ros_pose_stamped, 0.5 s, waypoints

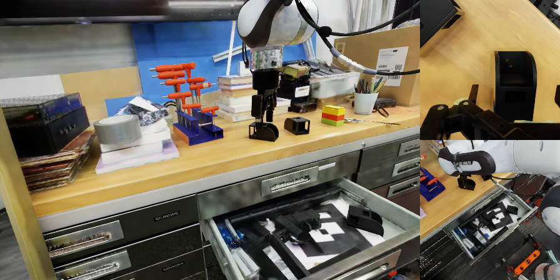R 642 66 384, 0 0 -100, -65 76 0, 88. Camera 98 383 576, 91 -23 -34, -27 -96 -8
pose: {position: {x: 0.6419, y: 0.0662, z: 0.3842}, orientation: {x: 0.345, y: -0.939, z: 0.001, w: 0.002}}
gripper: {position: 0.0878}

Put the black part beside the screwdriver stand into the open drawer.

pose: {position: {x: 0.6494, y: 0.0683, z: 0.3676}, orientation: {x: 0.347, y: -0.938, z: -0.002, w: 0.003}}
gripper: {position: 0.0882}
